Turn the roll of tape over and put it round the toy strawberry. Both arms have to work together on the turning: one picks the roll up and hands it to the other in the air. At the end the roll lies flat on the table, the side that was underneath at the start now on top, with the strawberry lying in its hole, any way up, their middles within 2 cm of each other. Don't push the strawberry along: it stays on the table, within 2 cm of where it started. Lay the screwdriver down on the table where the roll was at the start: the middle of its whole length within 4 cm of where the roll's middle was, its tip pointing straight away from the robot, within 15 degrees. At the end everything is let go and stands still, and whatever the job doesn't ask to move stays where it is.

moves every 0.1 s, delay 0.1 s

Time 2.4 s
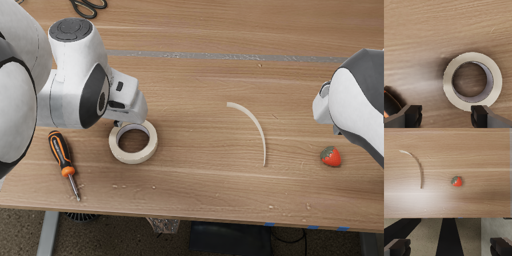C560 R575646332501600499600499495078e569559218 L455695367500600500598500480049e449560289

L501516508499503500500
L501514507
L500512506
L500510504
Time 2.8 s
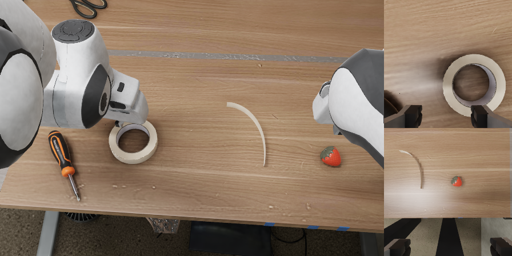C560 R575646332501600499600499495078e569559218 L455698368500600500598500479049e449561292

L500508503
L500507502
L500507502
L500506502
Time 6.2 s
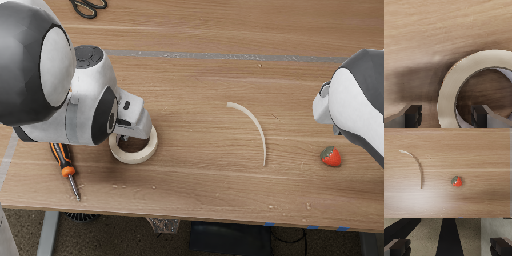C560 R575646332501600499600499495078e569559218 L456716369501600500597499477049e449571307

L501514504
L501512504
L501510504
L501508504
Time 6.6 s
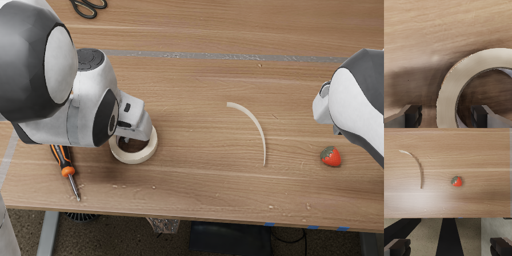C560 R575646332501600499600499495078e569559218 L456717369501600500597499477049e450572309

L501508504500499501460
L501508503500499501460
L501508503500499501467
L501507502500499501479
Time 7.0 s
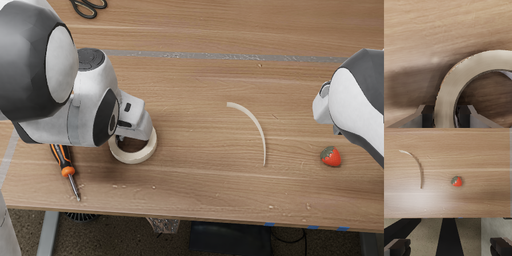C560 R575646332501600499600499495078e569559218 L456717370501600500597499477022e450572309

L500507501500499501479
L500507501500499501479
L500507501
L500507501
L500507501
L500507501
L500507501
L500507501
L500507501
L500507501
L501493501499499500490
L502480501499499499490
R496498505501501506470 L506465500498499493490
R491497511503502513470 L509451498496499486490
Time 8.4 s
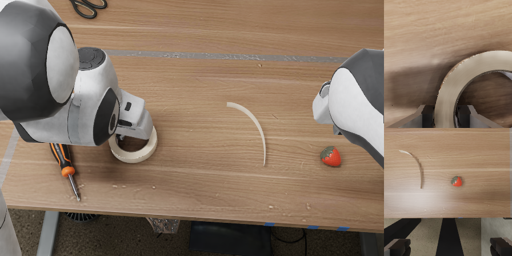C560 R575646332501600499600499495071e569559218 L456717371501600500597499477022e449572308

R490496513503502516485 L508448497496500484490
R488496516504501519507 L508443495496501482490
R487497519504500521500 L512443493496501480490
R488499518503500519500 L514452491496501482490
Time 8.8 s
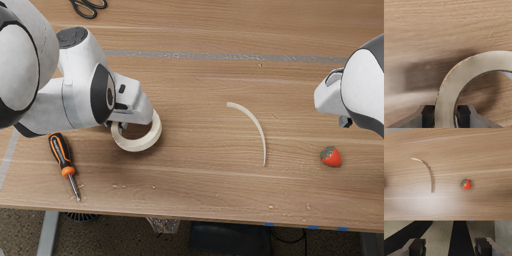C560 R572644335484599504598517491048e572559218 L460704372518598496596481480022e444566300

R487499519503500520500 L520453491496502481490
R486499520503500521500 L525454490496502479490
R488499518503500518500 L523460491497502481490
R488499518503500519500 L527460492497502480490
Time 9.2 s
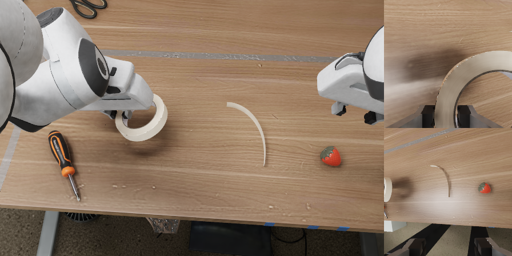C560 R569643339465593508593536490048e576558221 L466693370535593491591464481022e443562293

R487499518504501520500 L530459492497502478490
R488500516503500517500 L527464492498502481490
R488500516504500518500 L531464493498501479490
R487500517504500520500 L536463492498501478490
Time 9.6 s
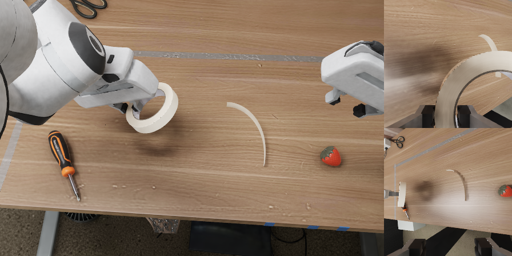C560 R565642342449585512585552490048e580557224 L474685369551585487584448483022e443560290

R489500516503500517500 L532467492498501480490
R489500516503501518500 L536468492499501479490
R488500516503501519500 L539467492498501478490
R489500513503500518500 L535471493499501480490
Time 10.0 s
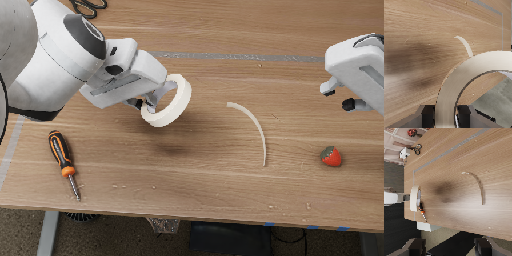C560 R562641345436575515575566490048e583556227 L482679368564576484574435486022e444559288

R489500512503499519500 L538471493499501479490
R488499512503499520500 L542471493499501477490
R489499511502499518500 L538474493499500479490
R488499511502499519500 L541476493499500478490
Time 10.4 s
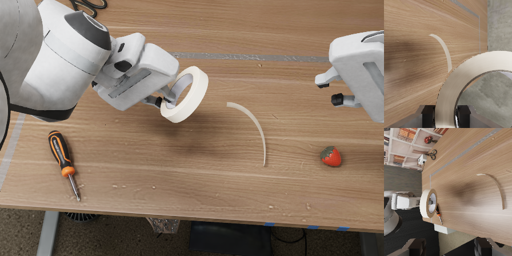C560 R559640348423561519561579492048e585556232 L493673365576562481561422488022e444559288

R487499511502499520500 L544477494498500477490
R488499510503498518500 L541480495499500478490
R489500510503499519500 L544482495499501477490
R488500510503499520500 L546483495499500476490
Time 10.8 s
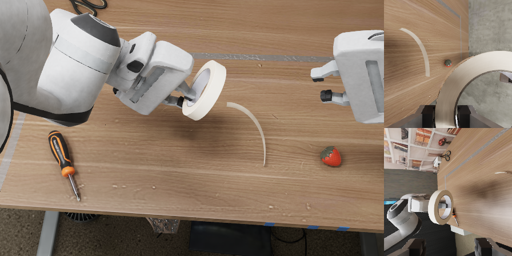C560 R555639350413544521543590493048e587555237 L505668363587546479545411492022e444560290

R489500509503499519500 L543485496499500478490
R489501509503499519500 L545486496498500477490
R490501509503499518500 L544487496499500477490
R490501509503499517500 L542487497499500478490
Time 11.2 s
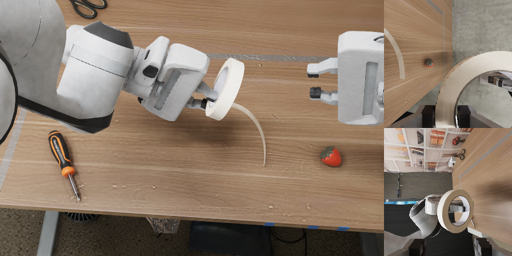C560 R551638352406525523525597495048e587554244 L517665360593528478528404496022e444562295

R493502508503499512500 L531489499500499483490
R494503507503499511500 L527490499500499485490
R494502506502499510500 L523490500501499486490
R495501506502499510500 L522489499501499486490
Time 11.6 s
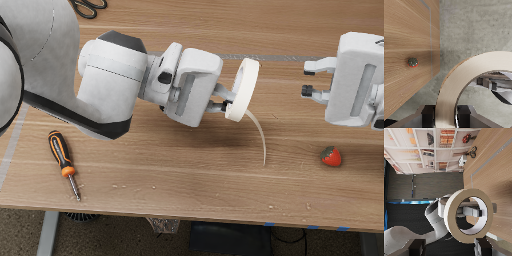C560 R550638353404515523515599497048e586554249 L524665359596518477518402499022e444565299

R496502505502499509500 L521490499501499487490
R496502505503499507500 L519490500501499488490
R497503505503500506500 L518490500501499489490
R497502505502500506500 L516490500501499490490
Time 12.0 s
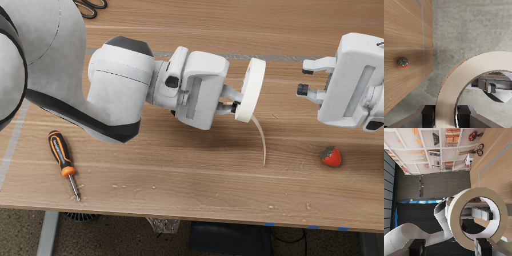C560 R548637353403507523506600498048e585554253 L529664358597509476510400501022e443567302

R497502504502500506500 L516490500501498490490
R497502504502499506500 L515490500502498490490
R497502504502499505500 L513490500502498491490
R498503504502499503500 L510491501502499493490
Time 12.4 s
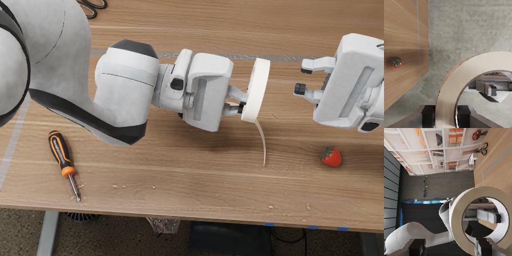C560 R548637353403502523502600498048e584554256 L532664357597505476505400502022e443568304

R499503504 L507491502502499494490
R499502503 L506490502502498494490
R499501503 L505490501502499495490
R499502502 L505490501502499495490
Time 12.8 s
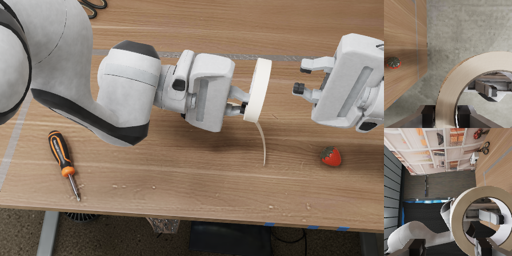C560 R547637354403501522501600499048e583554258 L533664358597503477503400502022e443569305

R499502502 L504492500502499496490
L503495500502499497490
L502497499
hold
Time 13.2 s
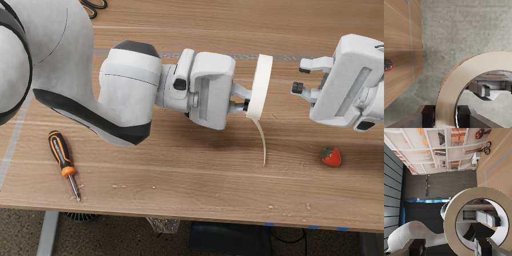C560 R547638355402500522500600500048e582554259 L534662358597500478500400500022e443569305

hold
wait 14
R490499501
R480500502
R479501502
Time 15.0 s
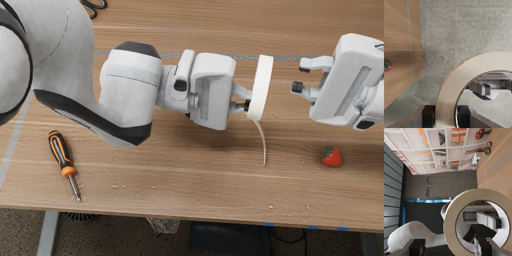C560 R546637355403499522499600500048e582554259 L534662358597499478499400500022e443569305

R476503503
R478505503
R480506504499502497500
R482507503499502497500
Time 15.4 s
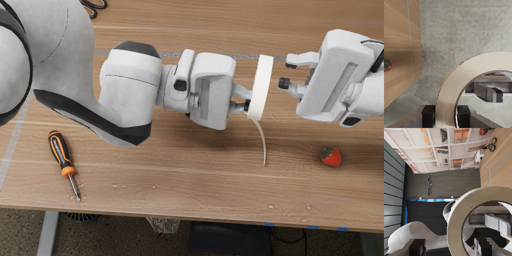C560 R541636356402498521498600500048e581554260 L534662358597500477499400500022e443569305

R486507502499502497500
R488506502
R489506502
R488506502
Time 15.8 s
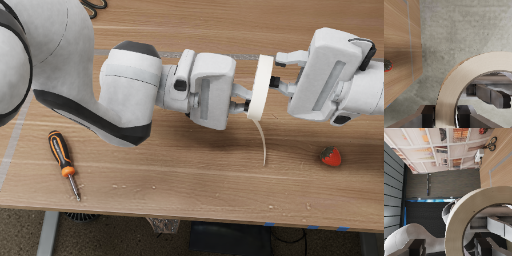C560 R537637357402499522499600500048e580554260 L534662357597500477500400500022e443569305

R488506502
R489506501
R491506501
R494506501
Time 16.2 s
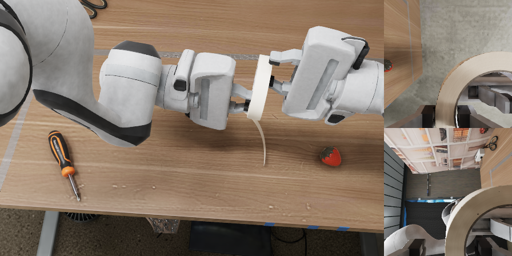C560 R534637357402499522498600500048e580554260 L534662358597500478500400500022e443569305

R496506501
R497506500
R497506500500501498460
R497505500500501498460
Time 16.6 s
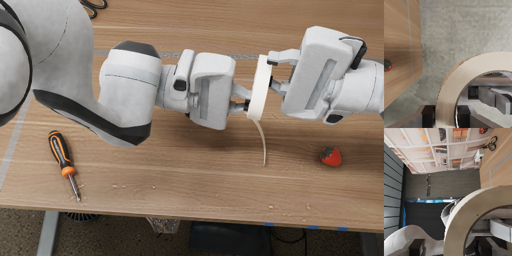C560 R534637358402499522499600499040e580554260 L534662358597500478500400500022e443569305

R498504500500501499469
R498501500501500500481
R499501500501500500481
R499501500500500500481
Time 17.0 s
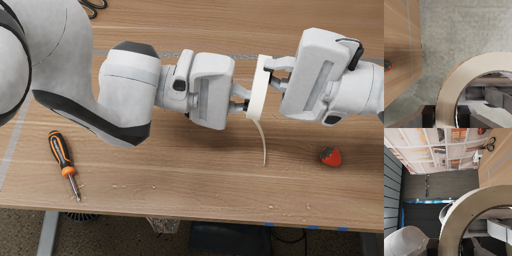C560 R533638358403500523500600499020e580554260 L533662358598499478499400500022e443569305

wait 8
L501501500500500501527
L501501500500500501527
L501501500500500500526
R502499501 L500500501500500500505
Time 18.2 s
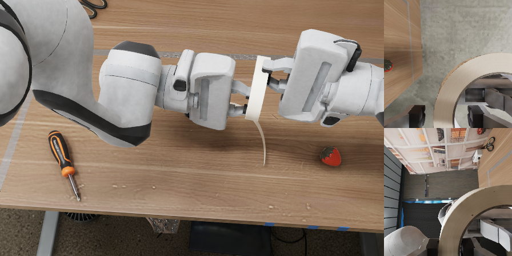C560 R533638357403501523500600499020e579554260 L534662357597500478500400500046e443569305

R504498502 L499500502
R504498502 L498500503
R504498502 L498500502
R504498502 L498500502
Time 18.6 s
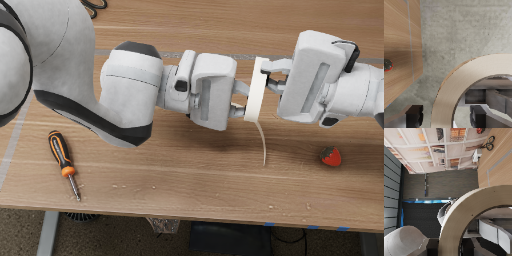C560 R532639357403501523501600499020e579554261 L534662357597500477500400500047e443569305

R504498502 L498500502
R508498500 L484500505
R513498499 L469500507
R518500497500499492490 L456501508498500508519
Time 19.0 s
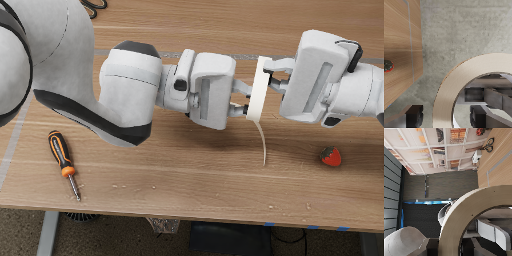C560 R534639358403501524500600499020e580554260 L532662359598500479500400500047e443568304

R521502495498498484490 L449501506496501515519
R521504495497498478490 L447499502495501521510
R519503496496498477490 L448498498494501524500
R513499496497499481490 L459498493495501521500
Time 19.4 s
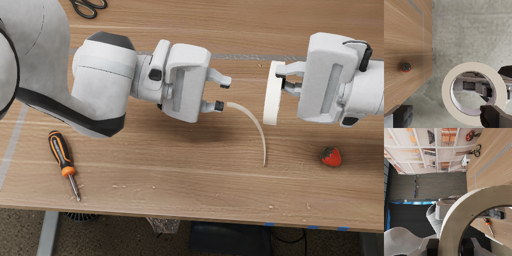C560 R541643357404518523518598497020e582553257 L517664364597514480515401502065e441566300

R511502497496499482490 L459501490495500520500
R511507498496499481490 L457504489495500520500
R511510498496499481490 L456506490494499520500
R511512500496500481490 L452507491494499520500
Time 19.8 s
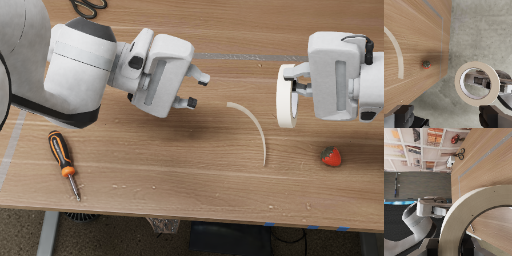C560 R545645357408533522533594495020e583553253 L507664364594529480531405504065e442562293

R512513501495500481490 L451507491495498520500
R512514502495500481490 L451507491495498519500
R512516503496500481490 L450508490495497519500
R512518504496500480490 L450509490495497520500
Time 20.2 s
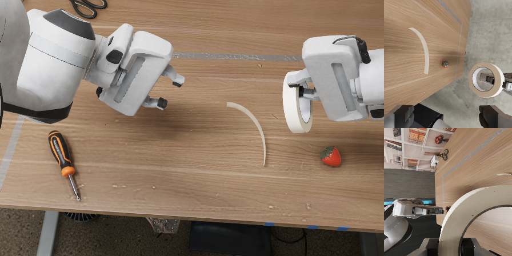C560 R549651357417551520551586492020e582553252 L491666365586547482549413508065e442559287

R512520505496500480490 L449510489495497520500
R511523505495500480490 L449510489495496520500
R511526506495500480490 L449510489495496519500
R511528507495499479490 L449511489495496519500
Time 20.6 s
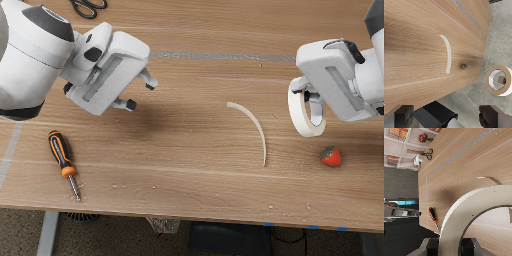C560 R552657358427566518565575490020e580553254 L476669365577562484564424512065e442557284

R511530508495499479490 L450512489496495519500
R511530509495500479490 L450513489496495520500
R510530510496500479490 L452514488496495519500
R510531511496500478490 L453515488496495520500
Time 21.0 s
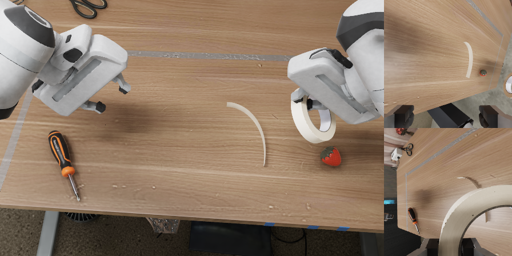C560 R555664358438578514577563488020e578553258 L463672365567573487574435516065e442557281

R509532511496500478490 L452516488497494520500
R508530511496500479490 L457515488497494518500
R508532511496500478490 L457517488497493519500
R508535511496500477490 L456519488497493520500
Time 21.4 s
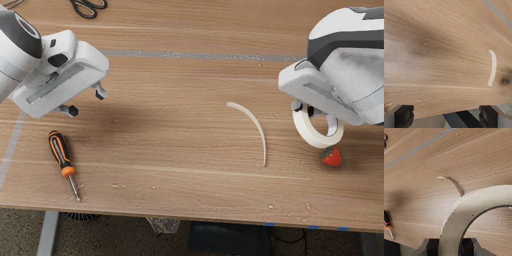C560 R559675359457590509589544487020e573554265 L448677365551585491585452522065e441556280

R506530511497500480490 L463517489497494518500
R504534511497500478490 L463520489498493519500
R503535511497500477490 L464523489499492520500
R501528511498500481490 L472521490499494517500
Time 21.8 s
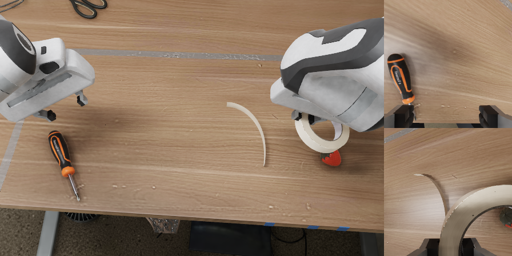C560 R561683360473596505595527486020e569556272 L438681365537593494590466527065e441556280

R498528510498500482490 L477523490499494516500
R498526510498500482490 L481524491499494516500
R499524510499500483490 L483524493499494515500
R498519510500501486490 L488521493498495511500
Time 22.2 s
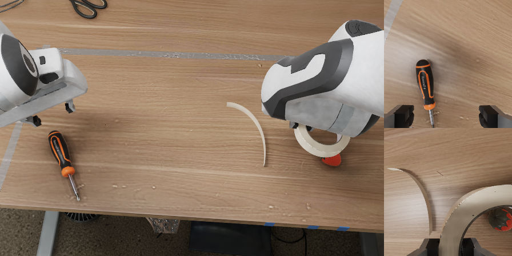C560 R562692360492600499599508487020e564558279 L429686364519598498593483533065e440556281

R498512510501501491490 L492521494498495510500
R499506509502501494490 L495520495499496509500
R499501509502501496490 L497519495499496509500
R499499508503501497490 L498519495499496508500
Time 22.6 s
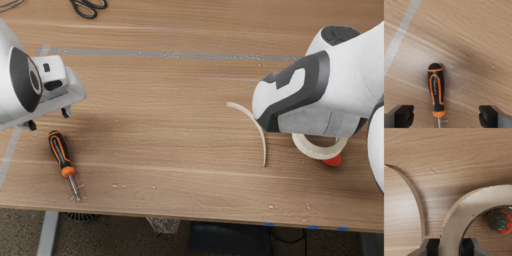C560 R562696361498600498599501487020e562560283 L427690363510600500593491537065e439557283

R498498507503501498490 L498518495499497508500
R498499506503500498490 L498518495499497507500
R497499505 L498517495499497507500
R498500503 L499514495499498505500
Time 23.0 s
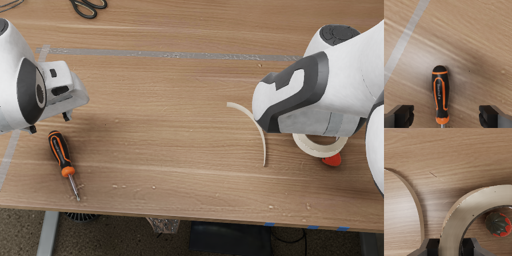C560 R562695362499600500599500486020e561560283 L426693363503600501592497540065e439558285

R499500502 L500511495499498503500
L500509495
L500508495
L500507495
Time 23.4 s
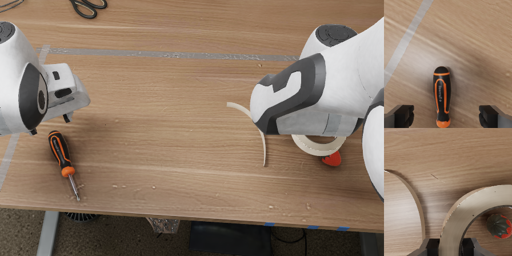C560 R562695363500600501599500486020e561560283 L426694364501600501591499541065e438558286

L501507495
L501507496
L501505497
L500503499
